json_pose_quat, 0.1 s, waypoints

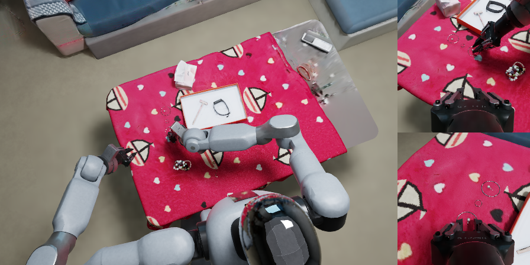R 472 177 16, 44 31 -84, 57 -82 0, 23. L 390 348 143, 29 -41 -87, -82 -58 0, 21. Camera 100 126 1479, 22 -5 -97, -25 -97 0
{"right": {"position": [0.472, 0.177, 0.016], "rotation": [0.084, -0.916, -0.288, -0.266], "gripper": 0.023}, "left": {"position": [0.390, 0.348, 0.143], "rotation": [0.118, 0.859, -0.444, 0.228], "gripper": 0.021}}

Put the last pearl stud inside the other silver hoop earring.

{"right": {"position": [0.467, 0.173, 0.053], "rotation": [0.087, -0.916, -0.289, -0.263], "gripper": 0.027}, "left": {"rotation": [0.118, 0.857, -0.446, 0.230], "gripper": 0.022}}
